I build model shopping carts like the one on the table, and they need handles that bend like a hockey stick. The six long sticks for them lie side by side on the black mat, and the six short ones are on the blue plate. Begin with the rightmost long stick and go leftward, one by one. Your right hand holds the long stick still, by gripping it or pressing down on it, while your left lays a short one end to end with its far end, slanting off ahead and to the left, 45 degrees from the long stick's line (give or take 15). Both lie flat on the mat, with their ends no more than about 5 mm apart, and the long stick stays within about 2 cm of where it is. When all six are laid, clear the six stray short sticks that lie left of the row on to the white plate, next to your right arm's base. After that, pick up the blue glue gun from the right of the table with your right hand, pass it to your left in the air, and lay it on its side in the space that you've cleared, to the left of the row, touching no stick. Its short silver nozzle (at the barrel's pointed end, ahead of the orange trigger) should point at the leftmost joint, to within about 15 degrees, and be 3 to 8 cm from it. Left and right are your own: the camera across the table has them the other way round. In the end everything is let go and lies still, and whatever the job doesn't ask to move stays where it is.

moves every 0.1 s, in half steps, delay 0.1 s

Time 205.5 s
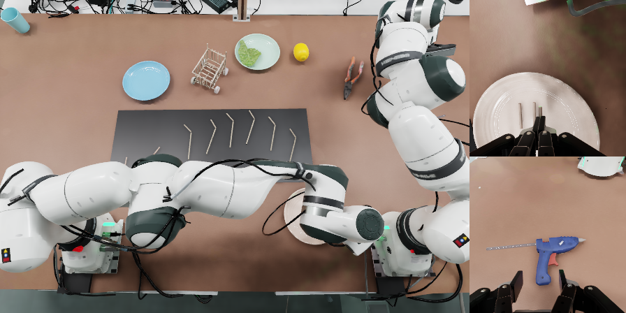C569 R674733404514573433402500479054e612651349 L576746283502599515486516402004e458654283

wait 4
L498508500
L498516500
L498522500
L498528500
L500526498
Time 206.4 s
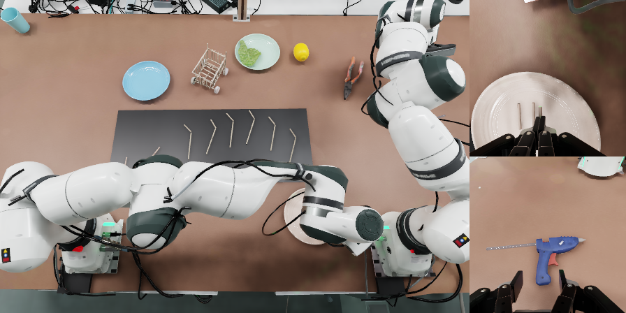C569 R674733404514573433402500479054e612651349 L575748283501599516486516402004e458655283

L504522498
L506516498
L510510498
L510506498500498494514
L512504498500498494512
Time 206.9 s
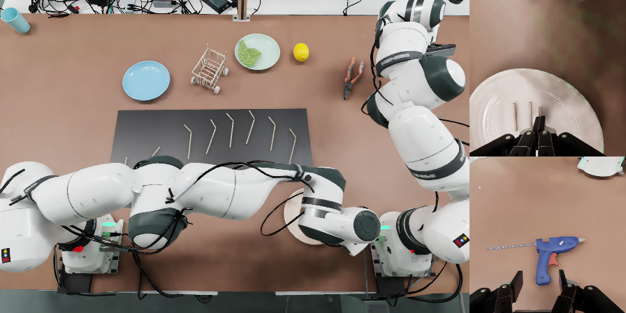C569 R674733404514573433402500479054e612651349 L574751283500599516485516402004e458656283

L510504498500498494512
L508506498
L506506498
L502506498
L498504498
